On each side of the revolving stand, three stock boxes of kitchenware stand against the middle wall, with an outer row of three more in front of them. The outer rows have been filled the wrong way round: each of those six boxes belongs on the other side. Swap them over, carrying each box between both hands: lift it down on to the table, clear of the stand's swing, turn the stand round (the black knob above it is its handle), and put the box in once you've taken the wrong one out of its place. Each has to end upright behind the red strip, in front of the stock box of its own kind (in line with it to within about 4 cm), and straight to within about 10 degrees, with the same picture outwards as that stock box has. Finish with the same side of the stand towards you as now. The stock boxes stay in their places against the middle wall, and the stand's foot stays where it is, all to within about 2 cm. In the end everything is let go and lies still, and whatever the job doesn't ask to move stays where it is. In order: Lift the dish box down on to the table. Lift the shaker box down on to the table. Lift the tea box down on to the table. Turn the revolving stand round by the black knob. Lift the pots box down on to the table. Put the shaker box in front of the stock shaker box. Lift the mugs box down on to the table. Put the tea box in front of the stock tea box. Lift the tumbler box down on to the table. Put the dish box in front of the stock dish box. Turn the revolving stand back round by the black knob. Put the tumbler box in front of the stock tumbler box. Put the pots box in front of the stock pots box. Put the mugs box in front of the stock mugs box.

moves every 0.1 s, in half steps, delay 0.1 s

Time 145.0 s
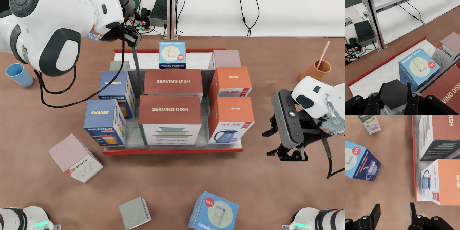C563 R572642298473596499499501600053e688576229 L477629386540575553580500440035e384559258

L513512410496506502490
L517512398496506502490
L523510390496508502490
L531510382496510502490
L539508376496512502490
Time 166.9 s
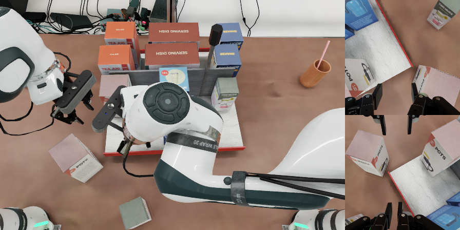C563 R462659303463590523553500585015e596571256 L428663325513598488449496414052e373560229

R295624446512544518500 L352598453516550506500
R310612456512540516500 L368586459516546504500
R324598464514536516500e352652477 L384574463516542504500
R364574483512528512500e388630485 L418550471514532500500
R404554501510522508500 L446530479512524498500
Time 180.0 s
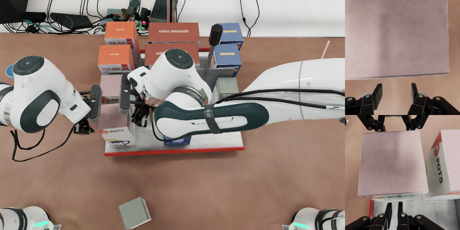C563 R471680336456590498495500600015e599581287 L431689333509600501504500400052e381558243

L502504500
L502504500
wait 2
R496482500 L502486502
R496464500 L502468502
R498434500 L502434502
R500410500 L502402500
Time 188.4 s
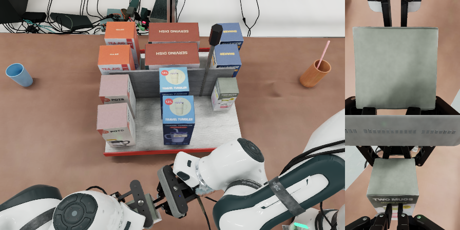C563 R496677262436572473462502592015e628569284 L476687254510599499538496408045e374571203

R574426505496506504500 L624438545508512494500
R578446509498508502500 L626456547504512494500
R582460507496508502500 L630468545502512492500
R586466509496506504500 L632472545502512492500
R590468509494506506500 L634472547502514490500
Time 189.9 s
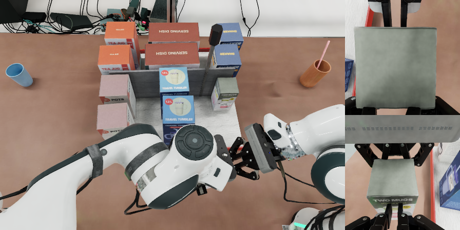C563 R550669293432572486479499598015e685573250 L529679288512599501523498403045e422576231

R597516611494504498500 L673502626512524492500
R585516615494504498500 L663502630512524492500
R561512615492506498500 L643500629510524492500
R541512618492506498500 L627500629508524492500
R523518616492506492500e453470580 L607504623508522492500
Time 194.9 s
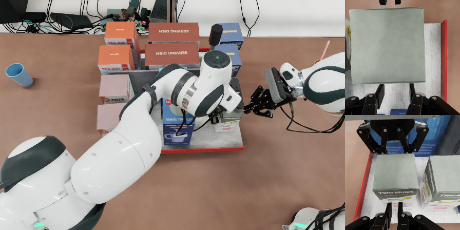C563 R577683347436577496495501600015e675570265 L547694345515599501504501400045e447609266

R532352484 L468344478
R540336482 L458320472
R544332480506502502500 L450314470
R544332480506502506500e581542395 L444316471502498508500
R544354478506502506500e581548411 L444336473502498508500
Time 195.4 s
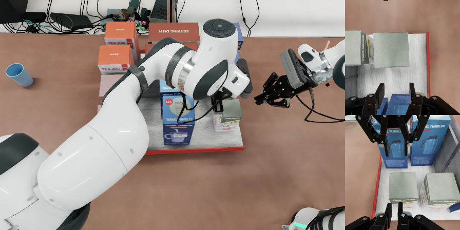C563 R582657345438578494495503600015e678568249 L544663342517598500502499400045e442598263

R544376476506500506500 L446354475502496508500
R544406474506500506527 L448392479502494510515
R544428476508500504527 L448420481504492510515
R544448478508502502540 L450452482504492510532
R544458480508502500540 L452470482504492510519
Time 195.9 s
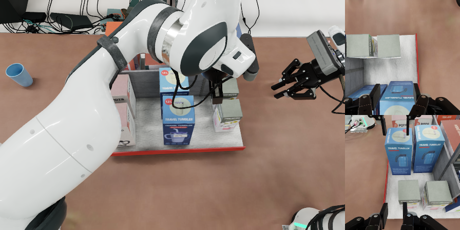C563 R587641340435576494494503600042e685573239 L539640338518598499500499400061e436589261

R540468482508502498540 L452488480502490510524
R536474484508502498531 L452496482502490510512
R528482490506502498518 L456502486502490510508
R522486492506502500505 L462504492502492510500
R518488494506502500500 L468504496502492508500
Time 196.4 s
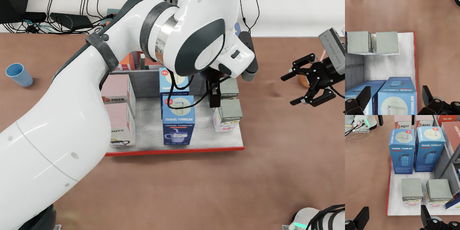C563 R591638338435576494494503600086e687575235 L535637335517599499500499400085e434586258

R518488496508504500500 L470506500502492508500
R518488496508504500500 L472504500502492508500
R518488496508504500500 L472504500502492508500
R514490496506502500500 L478500498502494506500
R508494494 L484500496
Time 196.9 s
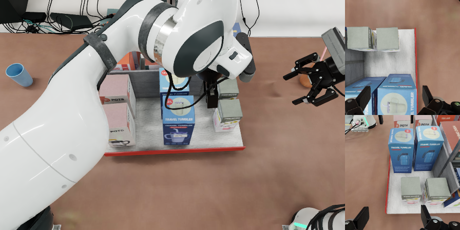C563 R593637339436577496495501600086e688576233 L533638335514599501502500400085e434585257

R502500494 L492498498
R498504496
R498504498
R498504502 L502502504
R498502506 L504502504
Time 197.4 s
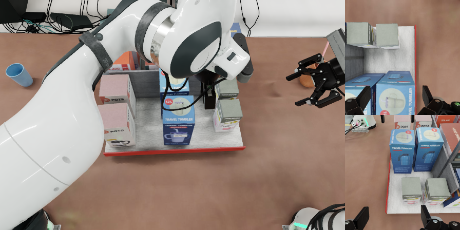C563 R593636337435576496495500600086e690578232 L531638334513599500504500400085e433584256

R500502506 L504502504
R500502506 L504502502
R500502506 L504502502
R500502506
R500502506
R500502506
R500502506
R500502506
R500502506
R500502506
R500502506
R500502504
R500502504
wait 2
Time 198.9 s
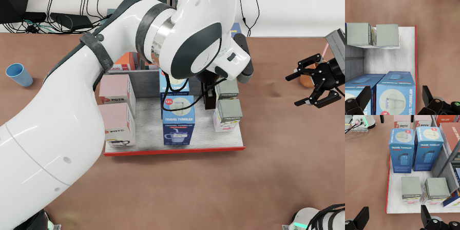C563 R593637337436577497495500600086e690577232 L532638335513599501503500400085e433584256

hold
hold
hold
hold
hold
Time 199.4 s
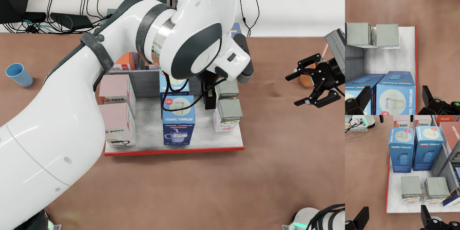C563 R593637338436577497496501600086e689577232 L532638335513599501503500400085e433584256

done
